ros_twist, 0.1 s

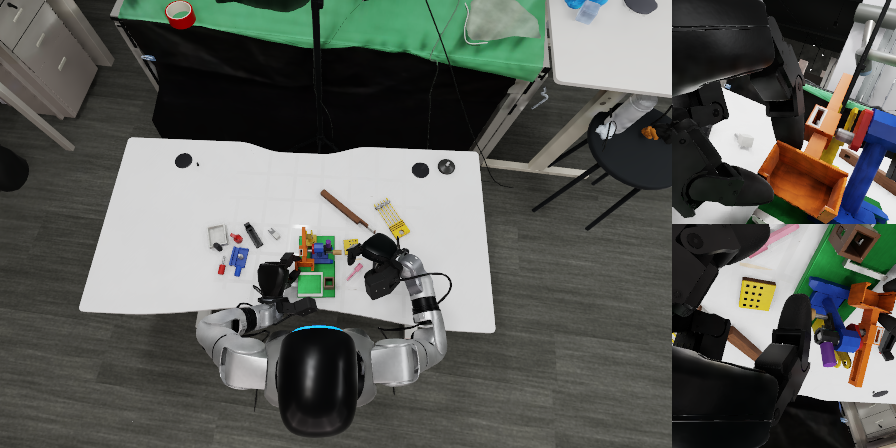R 243 -96 106, -22 40 -89, 61 77 19, 41, tips 2 60 135, 0 111 130, -42 45 65. L 271 81 47, 60 -37 -70, -74 7 -67, 27, tips 14 -67 126, 13 -101 131, -36 -43 61. Camera -3 -33 1091, 36 0 -93, -2 -100 0

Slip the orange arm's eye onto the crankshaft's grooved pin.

right_twist: {linear: {x: 0.000, y: 0.000, z: 0.000}, angular: {x: 0.00, y: 0.00, z: 0.00}}
right_gripper: {position: 0.047}
right_thumb: {thumb_x: 0.000, thumb_y: 0.000, thumb_z: 0.000}
right_index: {index_x: 0.000, index_y: 0.000, index_z: 0.000}
right_middle: {middle_x: 0.000, middle_y: 0.000, middle_z: 0.000}
left_twist: {linear: {x: -0.003, y: -0.026, z: -0.002}, angular: {x: -0.01, y: 0.00, z: 0.03}}
left_gripper: {position: 0.000}
left_thumb: {thumb_x: 0.000, thumb_y: 0.000, thumb_z: 0.000}
left_index: {index_x: 0.000, index_y: 0.000, index_z: 0.000}
left_middle: {middle_x: 0.000, middle_y: 0.000, middle_z: 0.000}
